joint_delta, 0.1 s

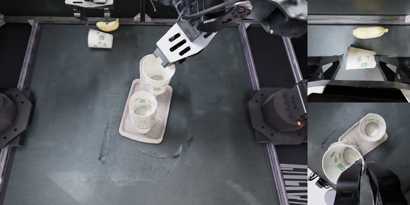R joints 0 -4 -4 -8 78 50, 35 -57 304, 15 35 -92, 67 -73 -16, 2. L joints 46 18 2 9 63 -46, 339 168 101, 16 1 -99, 1 -100 0, 62. Camera -244 0 711, 40 -5 -92, -2 -100 5

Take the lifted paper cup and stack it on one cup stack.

R549530474462504541498 L518533476467510520501
